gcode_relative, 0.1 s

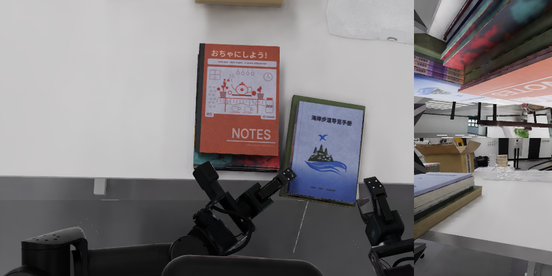R 300 -305 49, 87 28 -41, -40 -11 -91, 80. L 306 -122 52, 62 -68 -38, 25 -29 92, 81. Camera 138 31 1152, 22 2 -98, 9 -100 0

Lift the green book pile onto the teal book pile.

T1 G91 G1 X-4.3 Y0.4 Z-1.3 A1.3 B-2.7 C1.9 S80.3
T2 G91 G1 X-5.5 Y0.7 Z-1.2 A-2.9 B-2.6 C0.2 S80.9
